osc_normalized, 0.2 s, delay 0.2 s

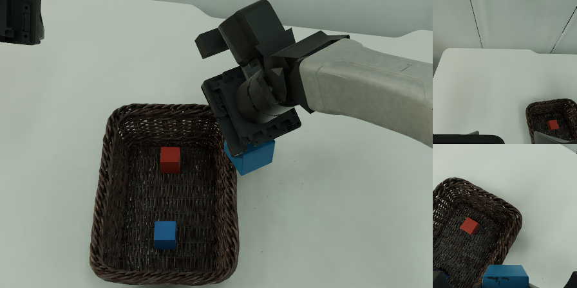R 342 5 127, 42 32 -85, 59 -81 -1, 47. L 337 298 307, 76 -2 -64, -2 -100 1, 74. Camera -220 -23 860, 60 8 -79, 13 -99 0

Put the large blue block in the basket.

[-0.073, 0.164, 0.029, 0.004, 0.010, -0.128, 0.90, 0.000, 0.000, 0.000, 0.000, 0.000, 0.000, -0.99]
